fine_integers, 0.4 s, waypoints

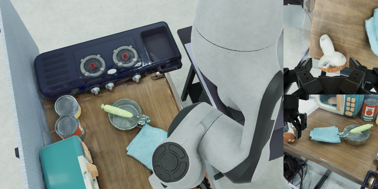R 228 193 34, -33 1 -94, 25 -96 -9, 78. Camera 411 267 847, -12 -39 -91, -95 30 0
22825,19271,3368,-30209,-4104,5071,7801

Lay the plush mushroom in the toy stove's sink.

22716,19060,3366,-30248,-4134,4956,7807
